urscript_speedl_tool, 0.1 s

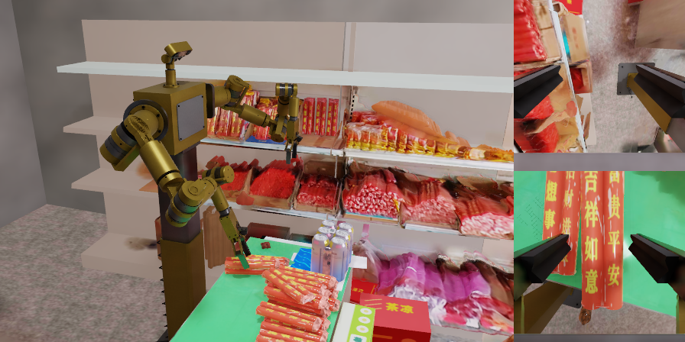R -36 937 1538, 37 93 -1, -5 1 -100, 77. L 179 762 2227, -2 100 -2, -35 -2 -94, 91. Camera 984, 0 34 94, 100 0 0

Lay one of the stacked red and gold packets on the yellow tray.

speedl(in_tool([-0.005, 0.006, 0.004, -0.01, 0.01, -0.03]), a=5) # right
rq_move(137) # right
speedl(in_tool([0.000, 0.000, 0.000, 0.00, 0.00, 0.00]), a=5) # left
rq_move(1) # left
